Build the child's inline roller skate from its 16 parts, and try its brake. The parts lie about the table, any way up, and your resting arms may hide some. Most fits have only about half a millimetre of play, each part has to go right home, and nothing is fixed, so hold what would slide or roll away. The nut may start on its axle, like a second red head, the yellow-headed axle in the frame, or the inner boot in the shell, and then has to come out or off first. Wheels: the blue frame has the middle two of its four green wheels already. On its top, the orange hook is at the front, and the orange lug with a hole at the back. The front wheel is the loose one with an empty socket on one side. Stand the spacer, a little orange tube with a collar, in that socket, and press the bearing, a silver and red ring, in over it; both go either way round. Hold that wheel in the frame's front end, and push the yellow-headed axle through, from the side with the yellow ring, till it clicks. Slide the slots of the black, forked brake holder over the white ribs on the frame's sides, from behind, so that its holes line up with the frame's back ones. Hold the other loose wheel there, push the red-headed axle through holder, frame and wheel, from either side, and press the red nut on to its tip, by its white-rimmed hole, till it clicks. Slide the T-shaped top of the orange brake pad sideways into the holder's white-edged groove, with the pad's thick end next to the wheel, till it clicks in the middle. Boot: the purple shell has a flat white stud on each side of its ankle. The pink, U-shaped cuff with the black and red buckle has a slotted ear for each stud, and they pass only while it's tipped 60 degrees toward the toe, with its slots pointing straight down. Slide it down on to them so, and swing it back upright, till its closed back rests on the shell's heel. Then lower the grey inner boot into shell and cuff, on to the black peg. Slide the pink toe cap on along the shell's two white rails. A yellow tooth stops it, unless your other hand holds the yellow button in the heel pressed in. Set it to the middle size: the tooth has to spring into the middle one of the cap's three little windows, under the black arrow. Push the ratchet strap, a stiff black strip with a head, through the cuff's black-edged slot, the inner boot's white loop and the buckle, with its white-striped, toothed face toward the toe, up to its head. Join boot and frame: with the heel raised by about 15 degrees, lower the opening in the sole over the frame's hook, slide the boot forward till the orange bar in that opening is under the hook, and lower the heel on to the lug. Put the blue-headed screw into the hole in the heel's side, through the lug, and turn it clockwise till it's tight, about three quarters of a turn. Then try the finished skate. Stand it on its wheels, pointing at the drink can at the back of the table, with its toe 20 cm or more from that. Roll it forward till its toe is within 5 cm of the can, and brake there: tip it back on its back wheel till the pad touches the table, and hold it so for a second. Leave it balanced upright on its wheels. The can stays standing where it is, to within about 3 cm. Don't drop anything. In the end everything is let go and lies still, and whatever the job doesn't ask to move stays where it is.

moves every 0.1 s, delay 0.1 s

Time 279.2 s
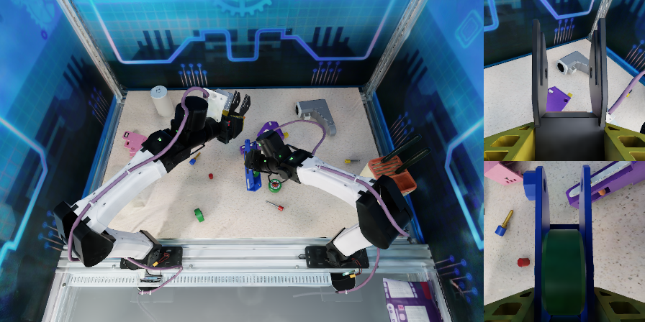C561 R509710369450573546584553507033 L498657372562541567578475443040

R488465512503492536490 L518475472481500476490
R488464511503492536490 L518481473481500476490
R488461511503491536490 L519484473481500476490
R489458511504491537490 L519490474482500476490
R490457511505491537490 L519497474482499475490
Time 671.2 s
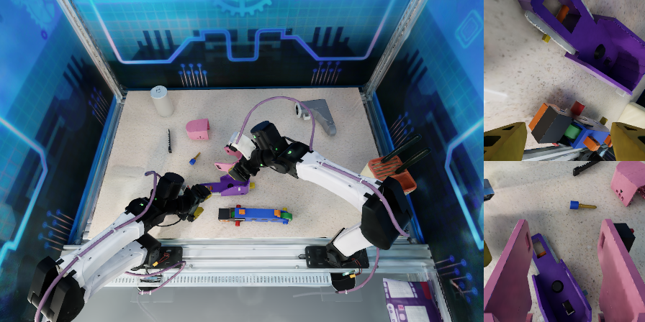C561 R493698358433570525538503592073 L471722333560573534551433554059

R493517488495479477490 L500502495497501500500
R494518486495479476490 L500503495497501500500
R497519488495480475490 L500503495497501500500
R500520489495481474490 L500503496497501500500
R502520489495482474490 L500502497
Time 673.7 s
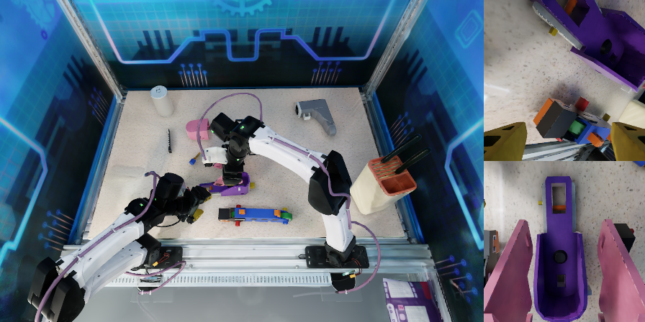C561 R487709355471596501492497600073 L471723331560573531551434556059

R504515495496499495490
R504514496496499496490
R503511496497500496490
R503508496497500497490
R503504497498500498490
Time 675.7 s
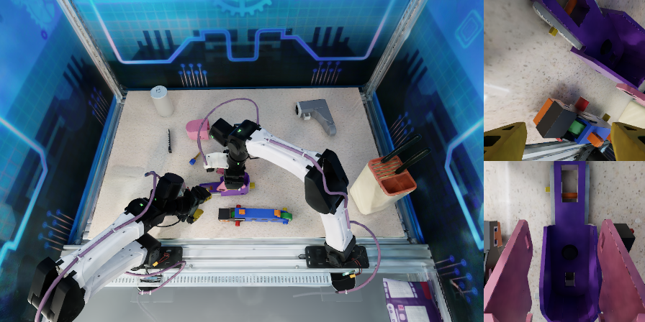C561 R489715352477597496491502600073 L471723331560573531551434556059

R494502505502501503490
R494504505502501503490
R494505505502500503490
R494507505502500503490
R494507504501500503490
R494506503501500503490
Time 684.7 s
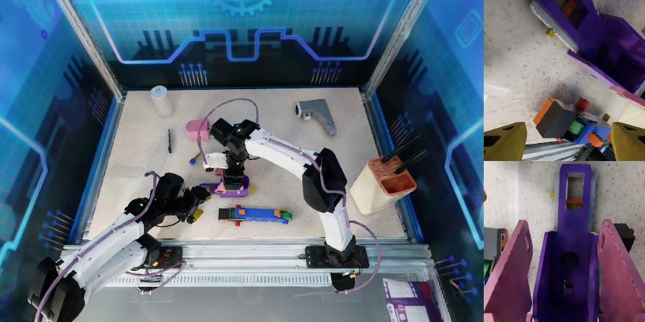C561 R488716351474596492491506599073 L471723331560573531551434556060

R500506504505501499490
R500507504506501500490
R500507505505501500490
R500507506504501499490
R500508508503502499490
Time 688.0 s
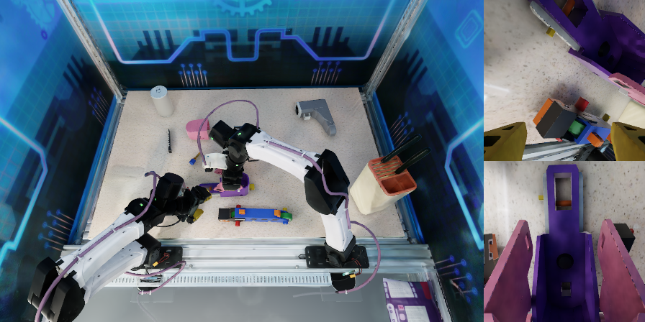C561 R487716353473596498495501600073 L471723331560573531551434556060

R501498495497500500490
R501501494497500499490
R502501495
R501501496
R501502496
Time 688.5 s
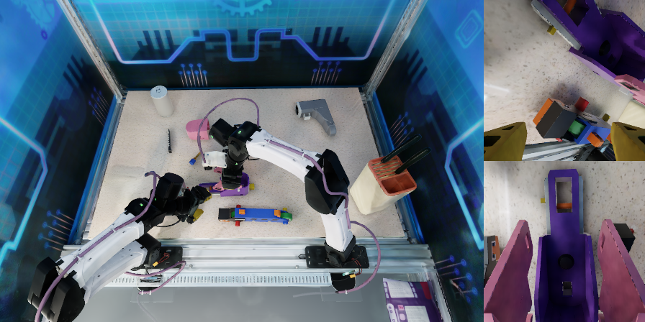C561 R487715353472596497496502600073 L471723331560573531551434556060

R501502497
R501502497
R501502497
R501502498
R501502498
R501502498
R501502498
R501502498
R501502498
R501502498
R501502499
R501502499
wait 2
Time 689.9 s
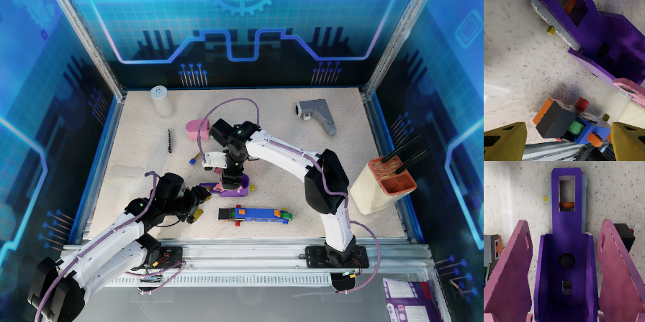C561 R487716352473596495496504600073 L471723331560573531551434556060

R499498502
R499497503
R499497503
R499499502
R500501500503501500490
R500501500503502500490
R501501501504503500490
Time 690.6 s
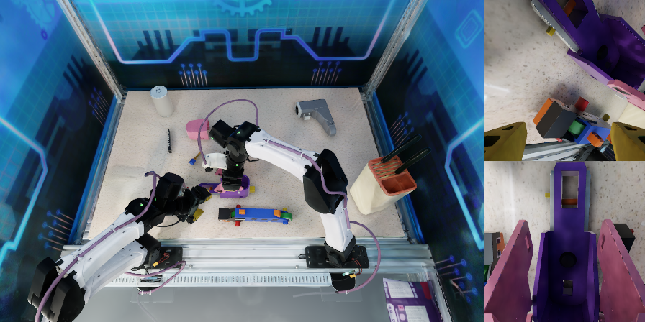C561 R488717352475597494497506600073 L471723331560573531551434556060

R500500502505502501490
R499499502506502501490
R499499502506501501490
R499500502506501500490
R499501502505501500490
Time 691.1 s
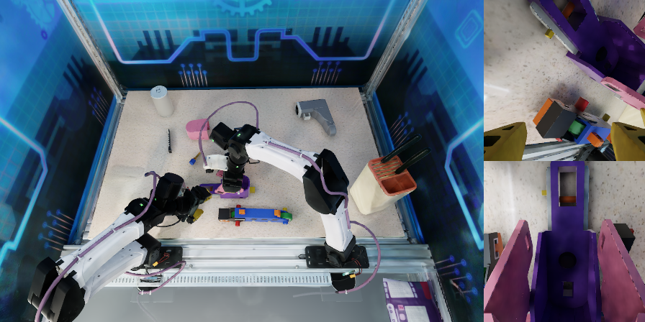C561 R488719351475597494499505600073 L471723331560573531551434556060

R499502503505501500490
R499503503505500501490
R499505503505500500490
R499505503505500500490
R500504503505500500490
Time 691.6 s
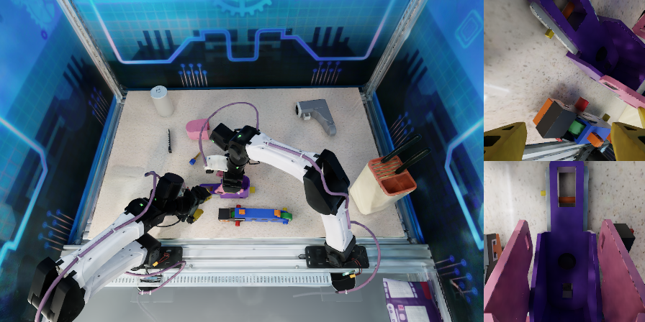C561 R488719351474597495499505600073 L471723331560573531551434556060

R500504503505500500490
R499504503505500500490
R499504503504500499490
R499504503504500499490
R499504503504500499490
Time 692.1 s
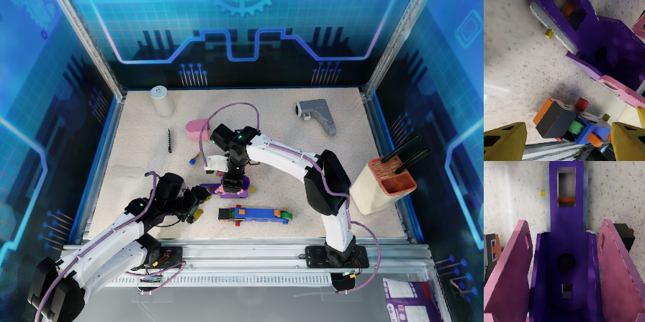C561 R488719351474596496499503600073 L471723331560573531551434556060

R499503503503501500490
R499502503
R499496504
R498495503
R498495503
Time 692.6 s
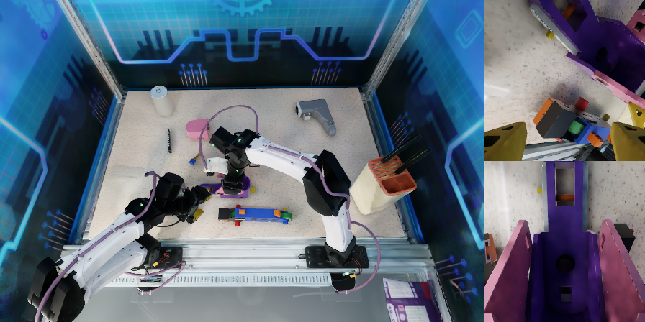C561 R488721351475597498499501600073 L471723331560573531551434556060

R498495503
R498496503
R498498503
R498499503
R498501503
R499503503
R499504502
R500504501
R500504500
R501505500
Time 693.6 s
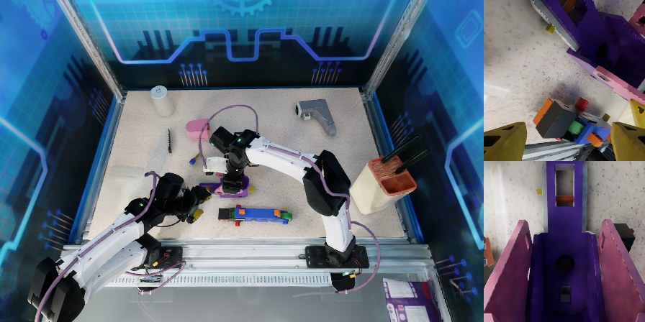C561 R488721352474597500500500600073 L471723331560573532551434556060

R502505500
R502505500
R502505499
R501503498
R501502498
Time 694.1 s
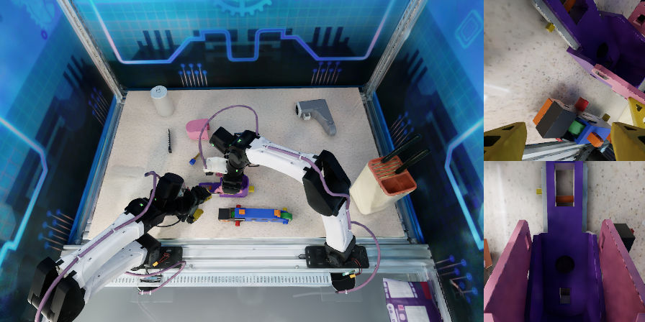C561 R487722352474596500500500600073 L471723331560573532551434556060

R501501499
R502502499
R501501499
R501501498
R501501498
R501501498
R501501498
R501501499
hold
R501501499
R501502498
R501504498
R501505499
R501505499
R500504500
R499503500
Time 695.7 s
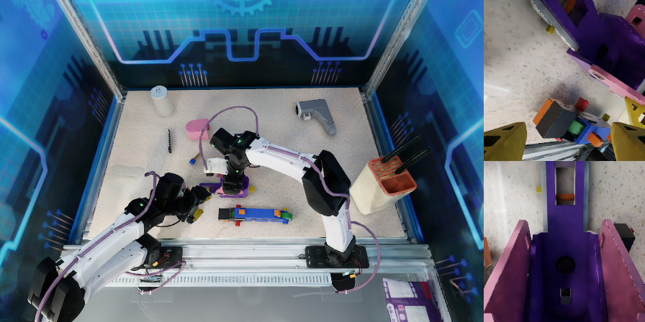C561 R488723352474597500500500600073 L471723331560573532551434556060

R499503500
R499503500
R500502500500499502490
R500502500500499504490
R500501499500499506490
R500501499500499508490
R500500499500499508490
R500501499500499508490
R501501499500499508490
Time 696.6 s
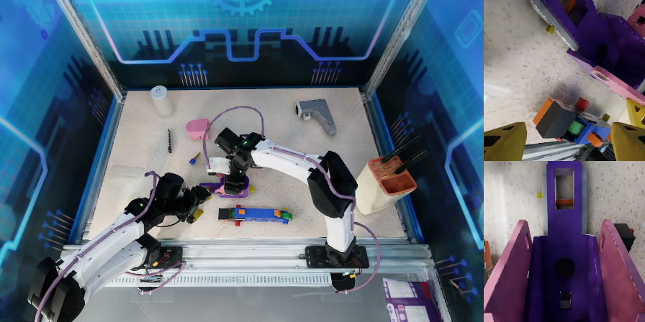C561 R488722352467594500500500600073 L471723331560573532551434556060

R501501499500498508490
R500501499500498507490
R501501499500498506490
R500502499500498504490
R500502499500499503490
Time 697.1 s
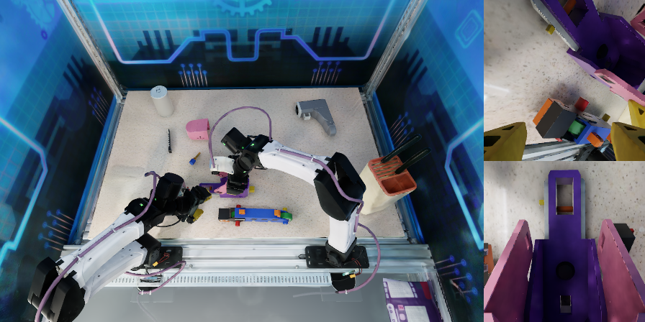C561 R488721352458591500500500600073 L471723331560573532551434556060

R500503499
R500503499
R500503499
R500503499
R500503499
R500503499
R500503499
R500503499
R500503499
R500503499
R500503499
R501502499500499505490
R502501499500498509490
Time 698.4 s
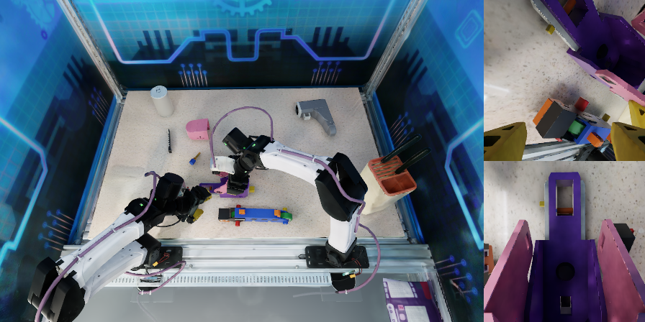C561 R488721352457590500500500600073 L471723331560573532551434556060

R503499499500498514490
R503499498500498516490
R504499498500498518490
R504498499500499518490
R504498499500498518490
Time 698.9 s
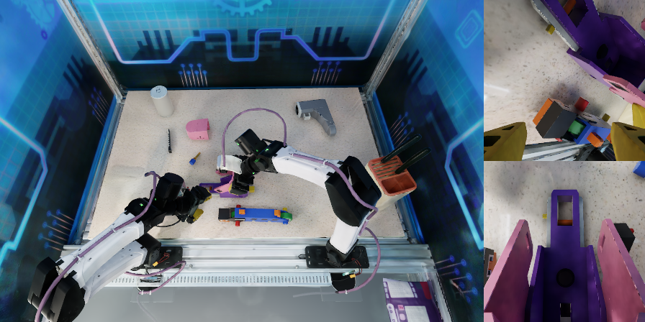C561 R489719352438578500500499600073 L471723331560573532551434556060

R504498498500498518490
R505498498500499519490
R505498498499499519490
R505497499499499519490
R505497499499499519490
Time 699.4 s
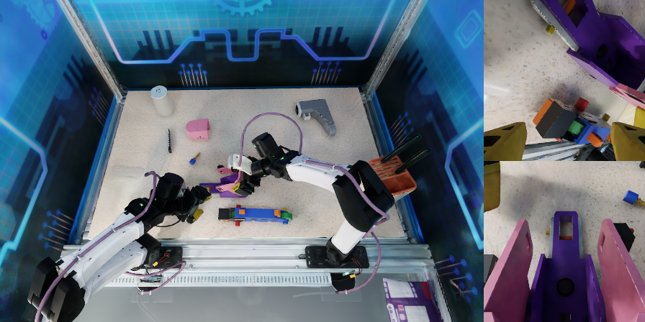C561 R491718352421562500499499600073 L471723331560573532551434556060

R505498499499500518490
R505498499499500517490
R504498499499500515490
R504498499499500513490
R503498500499500511490
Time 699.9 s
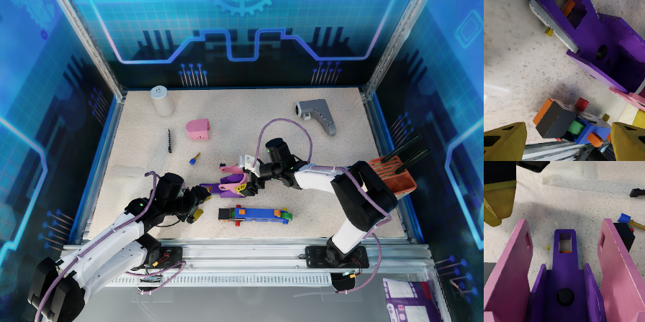C561 R493717351409542499499498600073 L471723331560573532551434556060

R502499500499500510490
R502499500499500509490
R502499500499500508490
R502499500499500507490
R502499500499500507490
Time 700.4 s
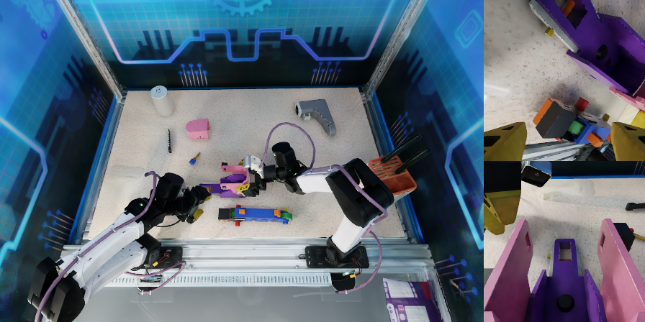C561 R494716352405531500499499600073 L471723331560573532551434556060

R501499500499500505490
R500499500500500503490
hold
hold
hold
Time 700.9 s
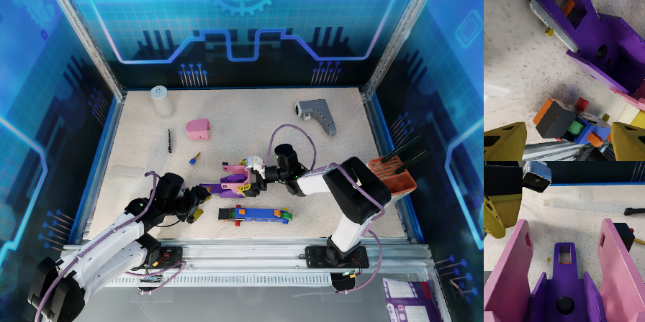C561 R495716352404527500500499600073 L471723331560573532551434556060

R500500500500499500514
R501500500
R501500500500500500496
R501498500500500500488
R501498500
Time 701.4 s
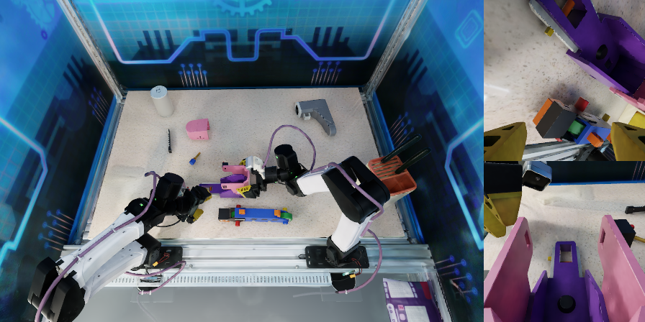C561 R495717351404528500500500600076 L471723331560573532551434556060

R500497500501500500506
R500497501501500500506
R500497500
R500497501
R500496501
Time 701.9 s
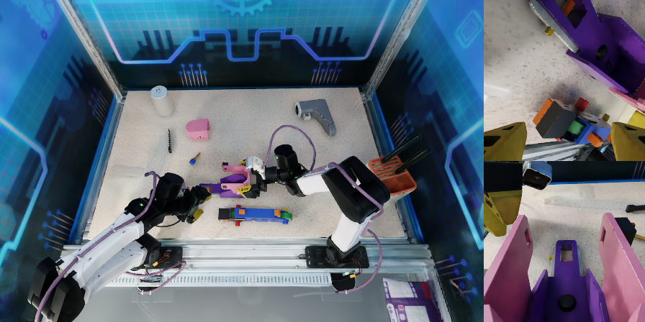C561 R495717351404528499500501600077 L471723331560573532551434556060

R500496501
R500496501502500501515
R500495501502500501515
R500495501502500501509
R500495501
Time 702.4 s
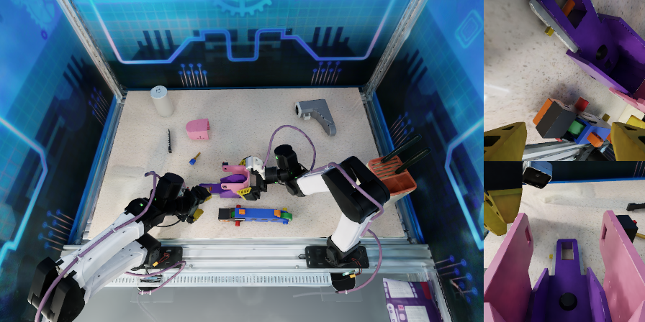C561 R495718351404528499500501600091 L471723331560573532551434556060

R500495501
R500496501
R507496501
R514495500
R521492499
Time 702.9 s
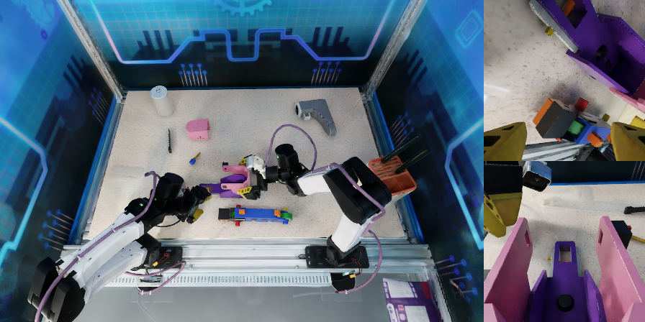C561 R496716352404527501500499600092 L471723331560573532551434556060

R523493495
R517498493498498499500
R514501491497497498500
R513503491496497498500
R513502492496498498500
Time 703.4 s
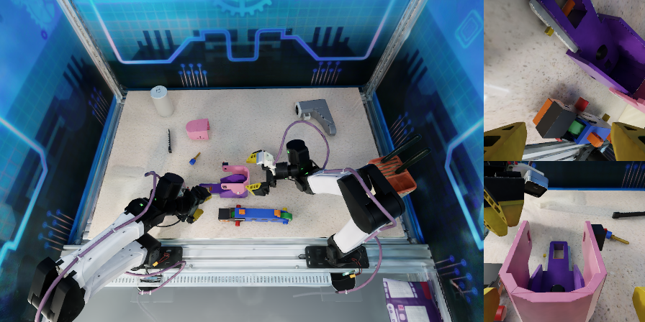C561 R503711353404526502501496600092 L471723331560573532551434556060

R512501493496498499500
R507503492496498499500
R507504493496498499500
R507504493496498499500
R508502494496498499500
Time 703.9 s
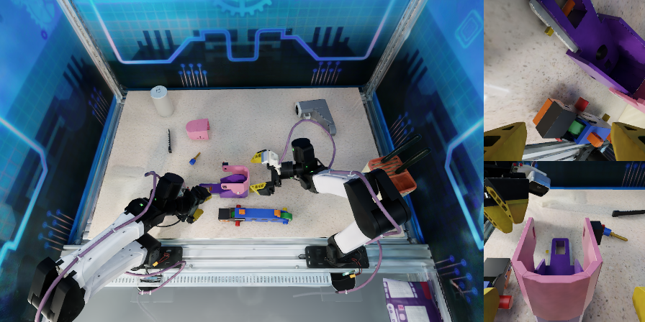C561 R507710353404527502501496600092 L471723331560573532551434556060

R508501494497498499500
R505502494497498499500
R503502495497498500500
R500503495497499500500
R500502496497499500500
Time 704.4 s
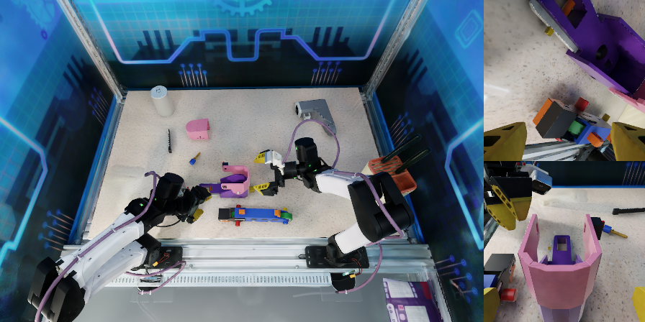C561 R509709352404527501500497600092 L471723331560573532551434556060

R500503496497499500500
R500503496497499500500
R500503497
R500503497
R500503498
R500503498
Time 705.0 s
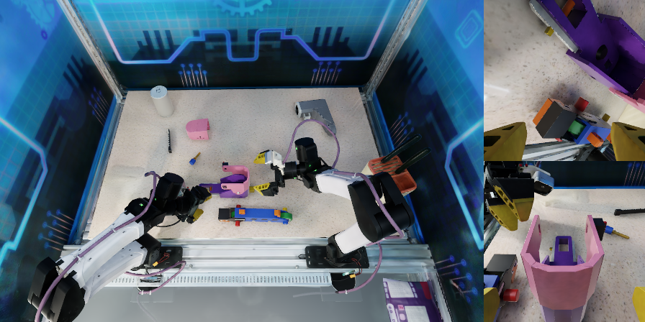C561 R509709352404527500500498600092 L471723331560573532551434556060

R500502499
R500502499
hold
hold
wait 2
R508501506499504498464
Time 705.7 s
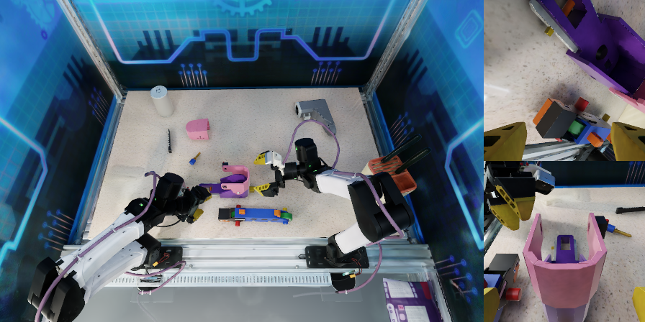C561 R509710351404527500500499600092 L471723331560573532551434556060

R517502512497508497464
R528503520496513495479
R534502524496516493500
R537502527496518492500
R538503529496519490500
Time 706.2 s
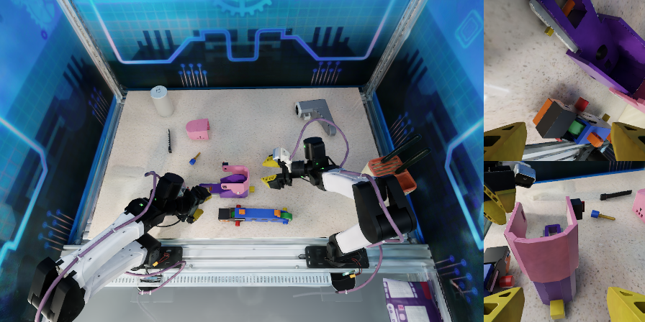C561 R518711356405531509512507599056 L471723331560573532551434556060

R530501526499515491500
R531499528500515490500
R533496531501516490500
R530494530502515491500
R532495531501516490500
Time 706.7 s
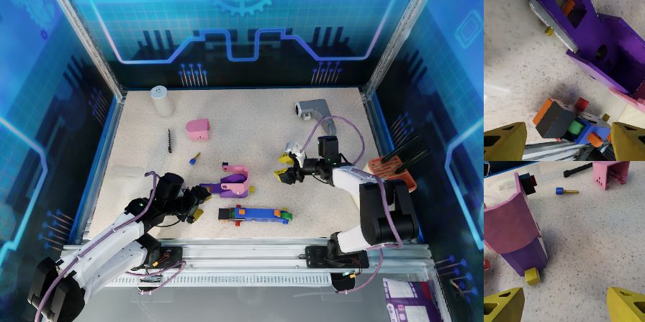C561 R530715364412541524533515593056 L471723331560573532551434556060

R535495532500517490500
R532494530501515490500
R534495532500516490500
R536497532498517490500
R533497530498516491500
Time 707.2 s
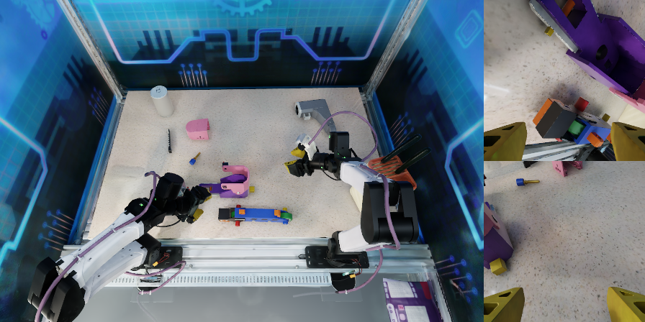C561 R542715373423550539552514584056 L471723331560573532551434556060

R536499531497517490500
R538503531495518490500
R535503529496517491500
R538502531495518490500
R540502532495519490500
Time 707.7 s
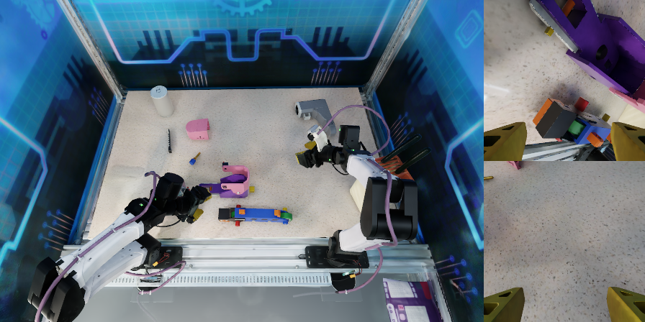C561 R553716381434558548566514574056 L471723331560573532551434556060

R537501530496517490500
R540502530496518490500
R541503530495519489500
R538501529496517490500
R541500531496518490500
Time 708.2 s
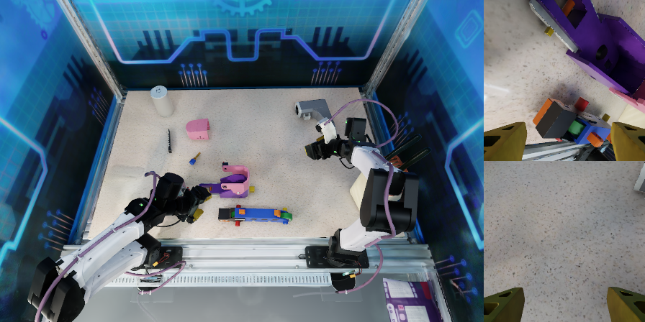C561 R564718390449567555580513559056 L471723331560573532551434556060

R544501531495520490500
R540500528496518490500
R541501528495519490500
R540501526495518490500
R539500526496517490500
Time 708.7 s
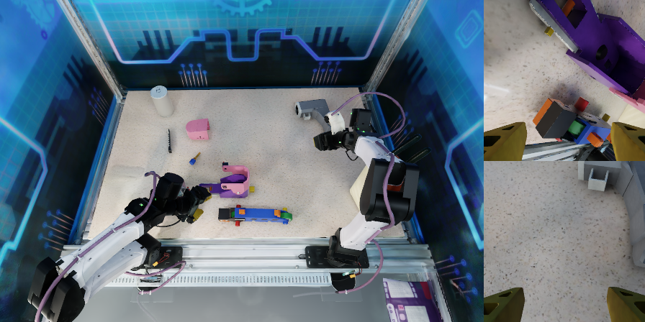C561 R575719398465574558590510542056 L471723331560573532551434556060

R537500523497516491500
R533500519497514492500
R530499518498512492500
R527498517498511492500
R522498515499509493500
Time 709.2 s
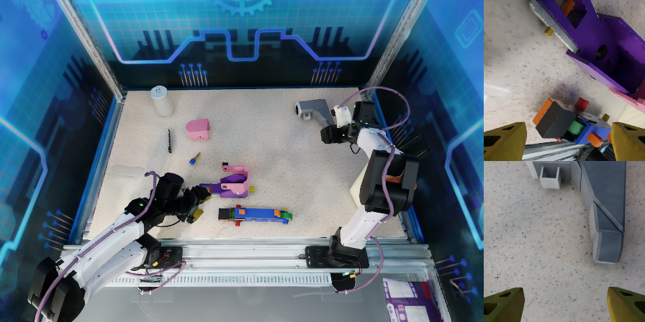C561 R584720404478579557596506528056 L471723331560573532551434556060

R520497514500508494500
R520497513500507494500
R521497514500507494500
R522496515500508494500
R521497515500508494500
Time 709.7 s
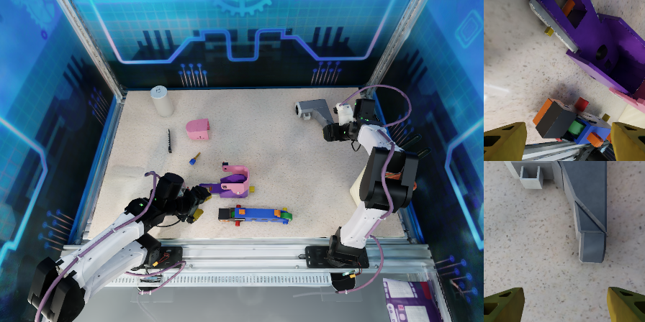C561 R588721406484581557597504522056 L471723331560573532551434556060

R518497513500506494500
R515497511501505495500
R514496509501504495500
R513496509501504495500
R513496509501504495500
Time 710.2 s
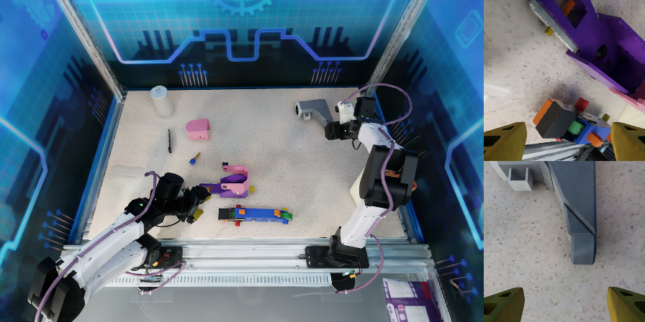C561 R589721407486582556598503520056 L471723331560573532551434556060

R513495510502503495500
R511496509502503496500
R507497506501502497500
R504499504
R501499503
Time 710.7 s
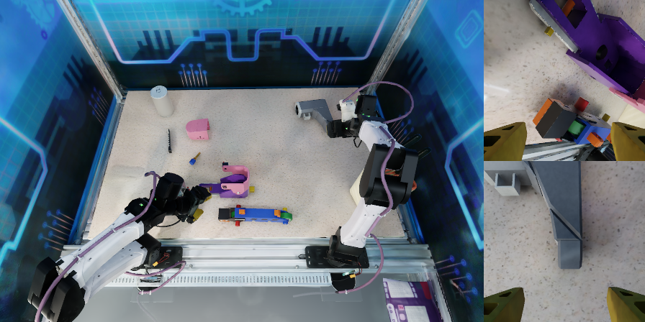C561 R592720409490582557599500517056 L471723331560573532551434556060

hold
hold
hold
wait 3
R500508504501500500486
R500517507500500500486
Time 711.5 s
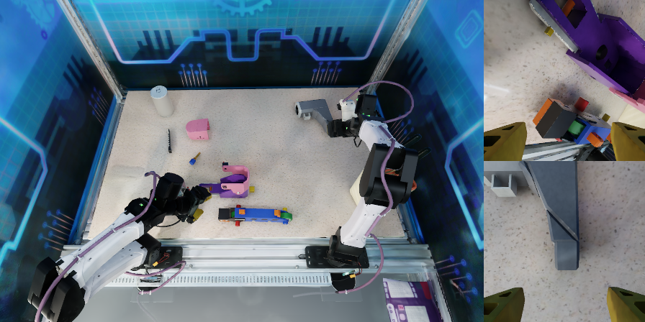C561 R592720409491582557599499517053 L471723331560573532551434556060

R500525510500500500492
R500529511
R500527512
R500524512
R499516508
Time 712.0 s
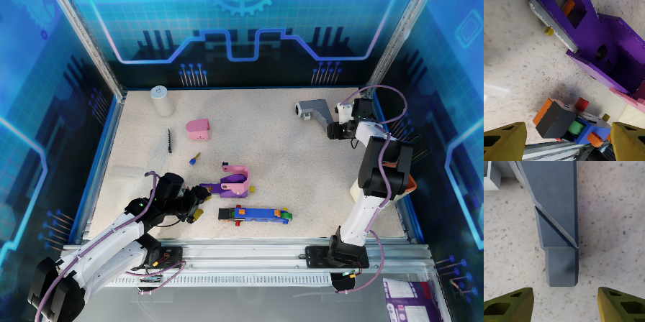C561 R593730413491582556599500517043 L471723331560573532551434556060

R498514508
R497512507
R497512506
R496512505
R495509506
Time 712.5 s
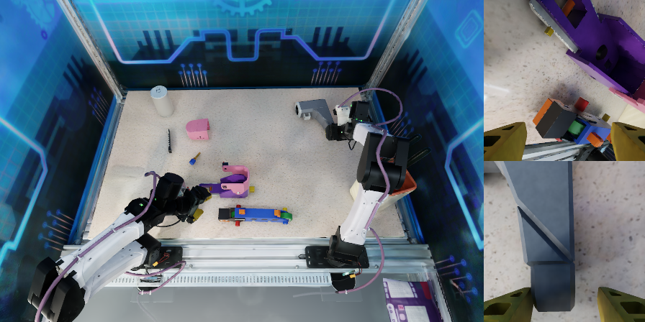C561 R594736415491582556599500516043 L471723331560573532551434556060

R495508507
R496505506
R496504507
R496503508
R496504509
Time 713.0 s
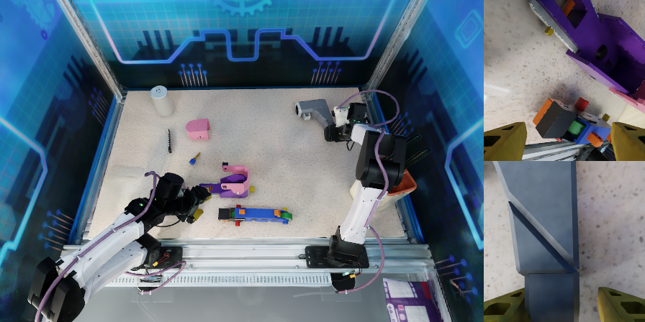C561 R593739417491582556599500516043 L471723331560573532551434556060

R496504507
R496502505
R497500503
R497498503
R497499503
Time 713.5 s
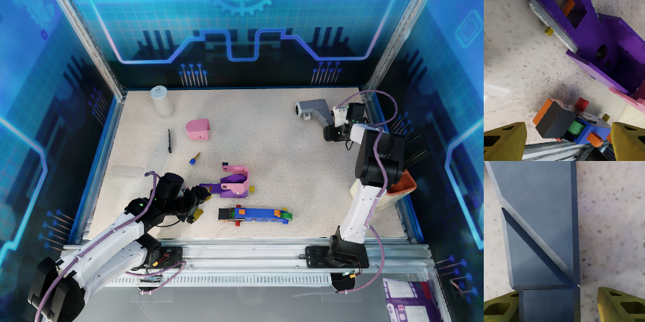C561 R593740418491582556599500516043 L471723331560573532551434556060

R497499502
R498499502
hold
hold
hold
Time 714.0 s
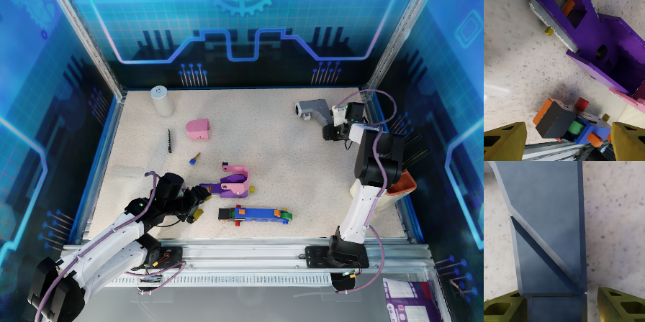C561 R592740419491582557599499516043 L471723331560573532551434556060

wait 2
R500501500500500500470
R500500500500500500470
R500491500500500500483
R500481499500500500487
R500474499500499500487
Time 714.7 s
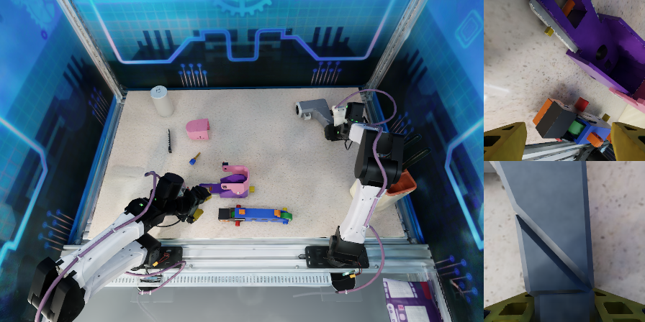C561 R592740419491582557599499516027 L471723331560573532551434556060

R499467499501499500487
R499469499
R499471499
R499472500504499499490
R499472500504499499490
